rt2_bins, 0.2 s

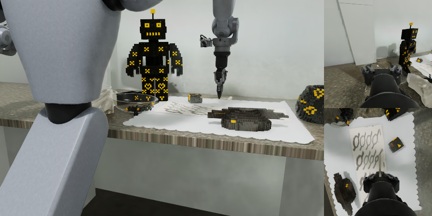R 493 -390 60, -1 0 -100, 99 -16 -1, 9. L 416 330 221, 92 -26 -29, -27 -96 -1, 90. Camera -607 -448 270, 93 27 -24, 28 -96 0

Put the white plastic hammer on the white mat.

0 140 121 127 127 127 131 255 128 128 128 128 128 128 0
